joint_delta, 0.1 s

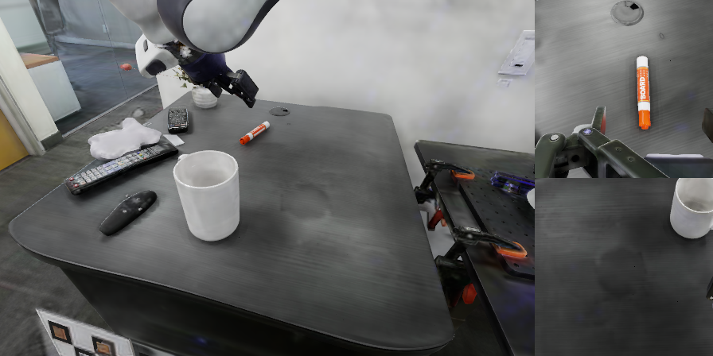R joints 15 47 -14 -78 -28 103 -54, 668 -81 121, -22 -62 -75, -93 35 -2, 87. Camera 491 445 342, 15 -77 -62, -98 -21 3

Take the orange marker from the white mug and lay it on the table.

R499492504491503498495501
